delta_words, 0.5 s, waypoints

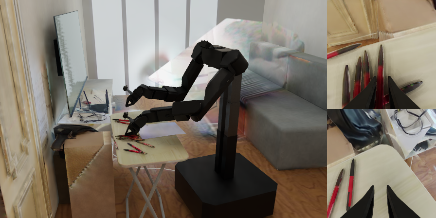R -260 710 2027, -63 75 17, 26 -1 97, 19. L -228 782 1689, -70 71 7, 9 -1 100, 18. Camera 803, 0 34 94, 100 0 0

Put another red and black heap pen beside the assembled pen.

R right 0 open 1 L down 2 near 1 tipaway 0 close 18
